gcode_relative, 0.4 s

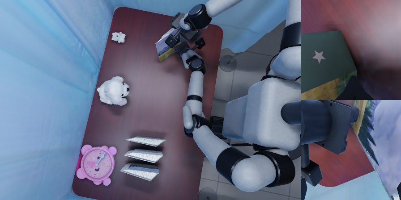R 280 -348 196, -7 -12 -99, 84 -55 1, 90. L 272 -344 25, 21 -53 -82, -64 56 -53, 0. Camera 349 113 1085, 3 -14 -99, -98 -18 -1

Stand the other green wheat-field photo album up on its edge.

T1 G91 G1 X-22.7 Y18.4 Z0.3 A0.0 B0.0 C0.0 S89.9
T2 G91 G1 X-4.0 Y3.2 Z1.2 A0.2 B0.0 C0.1 S0.0
